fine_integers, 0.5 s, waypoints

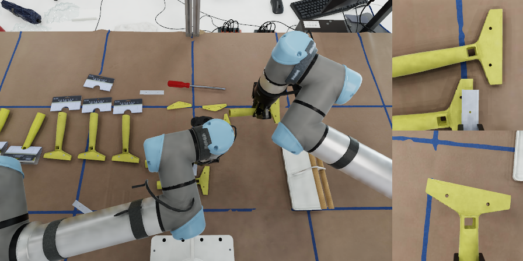R 521 -221 111, 0 0 -100, -100 -8 0, 24. L 364 -9 46, 6 12 -99, -10 -99 -13, 18. Camera 188 6 779, 36 -2 -93, -2 -100 2
52055,-22058,11104,23039,-21311,-5,2421,36400,-883,4627,-30086,1570,-875,1803

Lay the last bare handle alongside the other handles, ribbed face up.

52058,-22062,11106,23038,-21317,-5,0,37502,-213,2530,-30074,1594,-870,10
